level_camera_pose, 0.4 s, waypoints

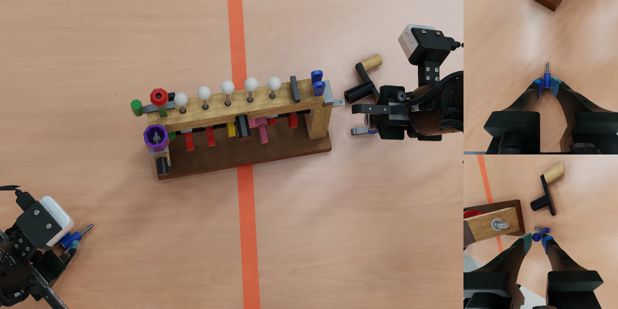R 182 868 315, -41 89 21, 91 40 10, 14. L -202 905 167, 45 77 44, 68 2 -73, 10. Camera 918, 0 95 30, 100 0 0
R545717329459589521591540510014 L449726292545577544568502427010

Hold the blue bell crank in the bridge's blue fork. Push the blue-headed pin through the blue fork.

R546709329458588522591541509000 L452719292547575546570500429000
